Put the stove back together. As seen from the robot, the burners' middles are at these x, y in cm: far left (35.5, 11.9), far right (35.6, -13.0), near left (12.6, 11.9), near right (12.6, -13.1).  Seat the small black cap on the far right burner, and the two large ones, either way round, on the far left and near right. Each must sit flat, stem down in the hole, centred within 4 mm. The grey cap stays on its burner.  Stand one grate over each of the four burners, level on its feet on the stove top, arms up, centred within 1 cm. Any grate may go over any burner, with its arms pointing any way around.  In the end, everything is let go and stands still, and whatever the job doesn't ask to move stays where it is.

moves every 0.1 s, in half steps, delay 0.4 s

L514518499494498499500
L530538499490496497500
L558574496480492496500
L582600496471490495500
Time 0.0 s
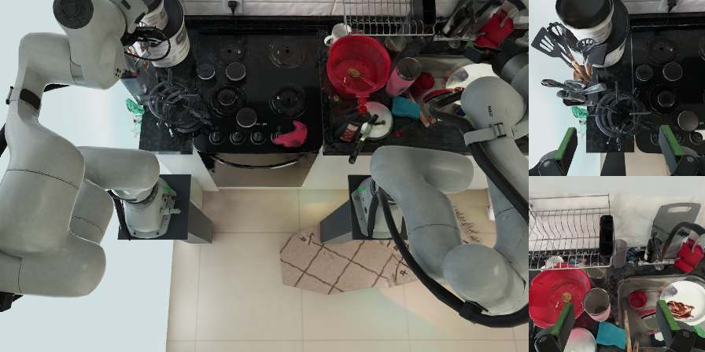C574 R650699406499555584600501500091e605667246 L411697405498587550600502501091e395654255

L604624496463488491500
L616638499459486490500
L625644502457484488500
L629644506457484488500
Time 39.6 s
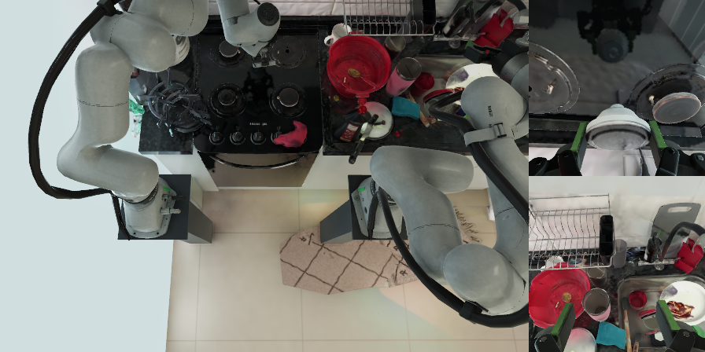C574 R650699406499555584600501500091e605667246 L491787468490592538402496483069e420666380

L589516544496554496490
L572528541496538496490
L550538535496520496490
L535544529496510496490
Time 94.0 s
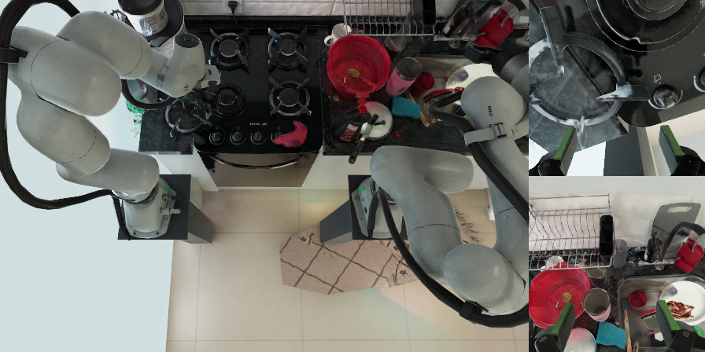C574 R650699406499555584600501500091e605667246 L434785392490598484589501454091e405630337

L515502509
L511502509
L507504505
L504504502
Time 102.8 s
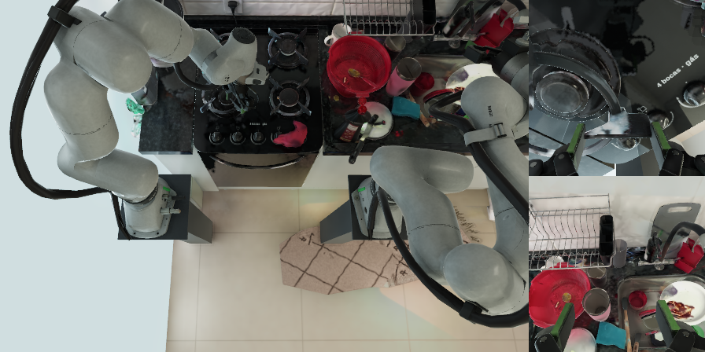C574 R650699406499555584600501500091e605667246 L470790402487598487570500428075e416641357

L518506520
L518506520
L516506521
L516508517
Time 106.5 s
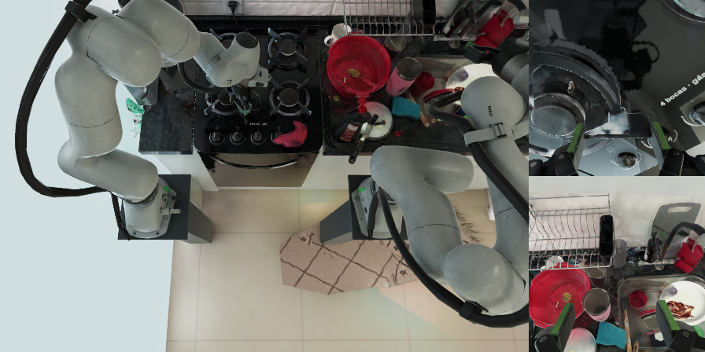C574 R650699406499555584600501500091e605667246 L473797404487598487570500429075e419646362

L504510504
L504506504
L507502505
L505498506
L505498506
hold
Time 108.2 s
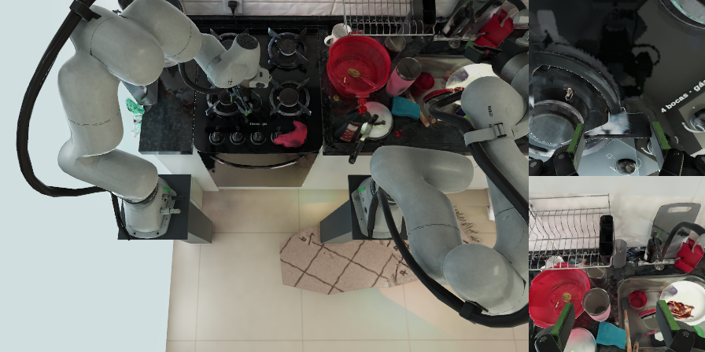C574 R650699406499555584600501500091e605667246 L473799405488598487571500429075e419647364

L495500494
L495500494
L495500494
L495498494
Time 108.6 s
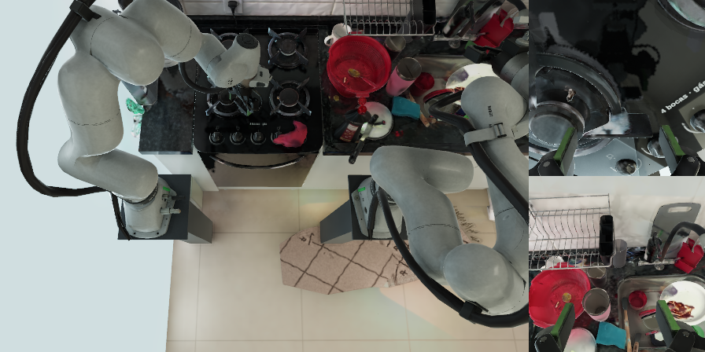C574 R650699406499555584600501500091e605667246 L474799405488599488571500429091e419647364

L495498494
L498498496
L498498496
L500480498
L502460500
L494430501
L486406497
L451400491
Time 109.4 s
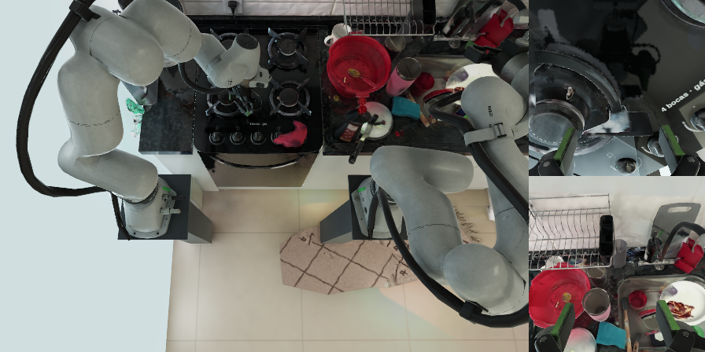C574 R650699406499555584600501500091e605667246 L473798405488598488570500429091e419647363

L418402486
L384408481
L365412477
L361414473
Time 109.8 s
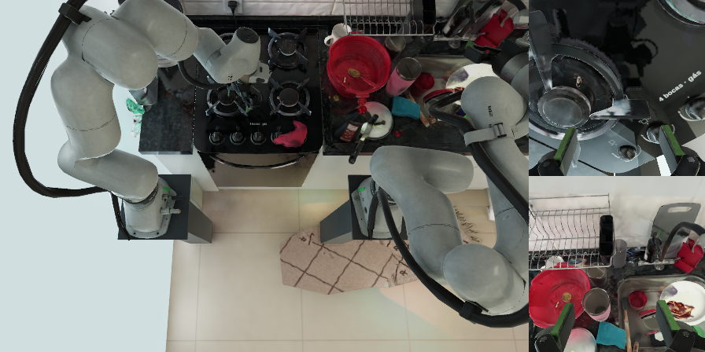C574 R650699406499555584600501500091e605667246 L472790406487598488571501430091e417642358

L361414473
L377420474
L391428478
L418444484
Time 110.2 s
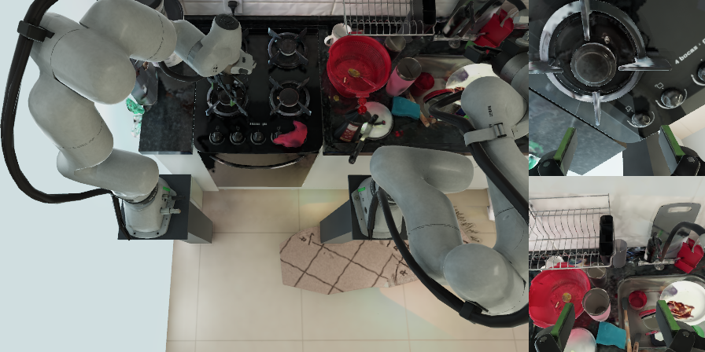C574 R650699406499555584600501500091e605667246 L456777405487598487572501430091e409634344

L441458488
L467474491
L487486495499504494500
L498494498497504494500
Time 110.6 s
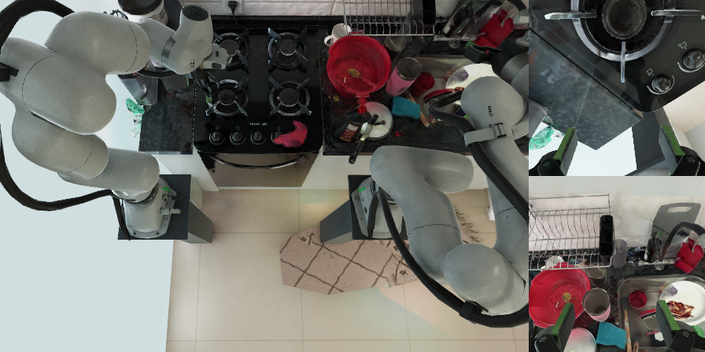C574 R650699406499555584600501500091e605667246 L438766402486598487572501430091e404628327

L504498502497502494500
L504500504
L504500504
L505500506
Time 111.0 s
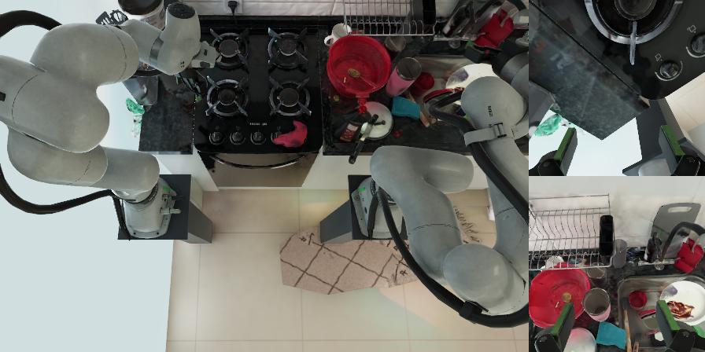C574 R650699406499555584600501500091e605667246 L431762400486598489571502430091e402627319

L503500506
L503498506
L503498506
L505498506
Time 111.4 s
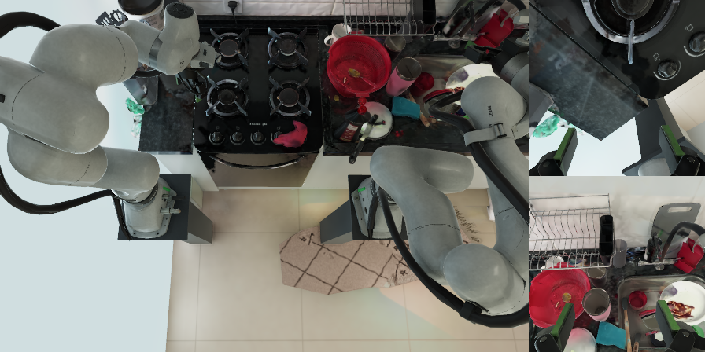C574 R650699406499555584600501500091e605667246 L431762400487598488571500430091e402627319

L504500504
L504500504
hold
hold
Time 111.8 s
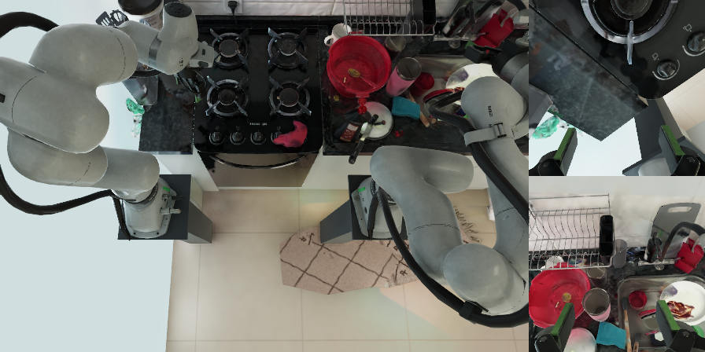C574 R650699406499555584600501500091e605667246 L431762400488599487571499429091e402627319

hold
hold
hold
hold
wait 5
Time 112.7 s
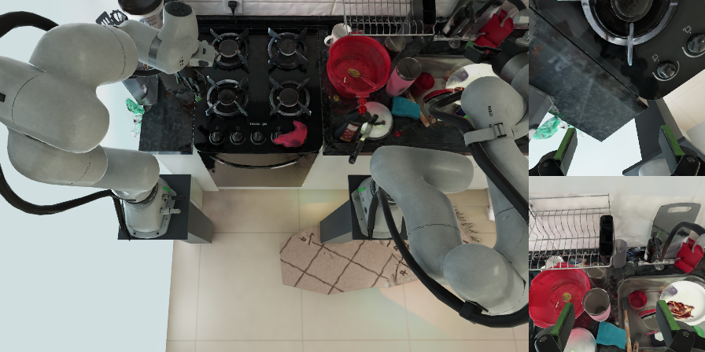C574 R650699406499555584600501500091e605667246 L432762401489599488571499429091e402627319

hold
hold
hold
hold
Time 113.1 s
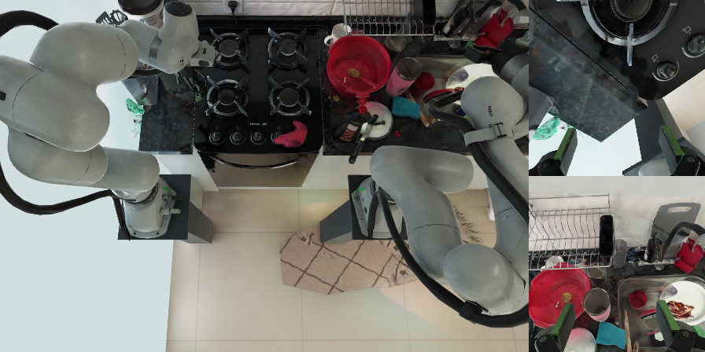C574 R650699406499555584600501500091e605667246 L432762401489599487571499429091e402627320

done
